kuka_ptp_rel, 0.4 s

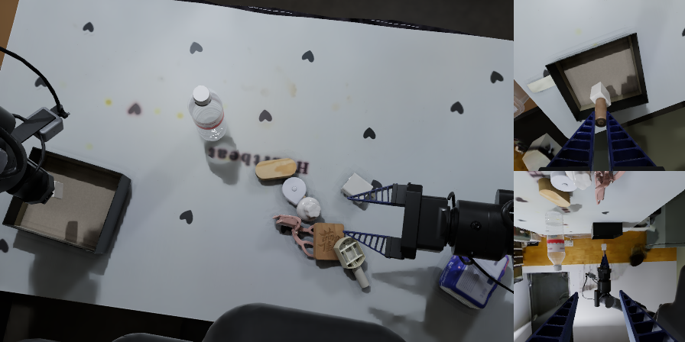R joints -9 -47 8 -93 -121 79 -3, 279 -122 206, 0 95 -33, -100 0 0, 55. L joints -58 109 -73 -119 95 61 87, 247 414 184, 0 1 -100, -43 -90 -1, 16. Camera 179 21 1018, 18 3 -98, 16 -99 0

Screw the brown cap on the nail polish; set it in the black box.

R: GRIP(55.6)
L: PTP_REL {A1 5.70, A2 -9.84, A3 -5.46, A4 6.46, A5 -9.08, A6 -8.69, A7 -3.24}
L: GRIP(0.0)
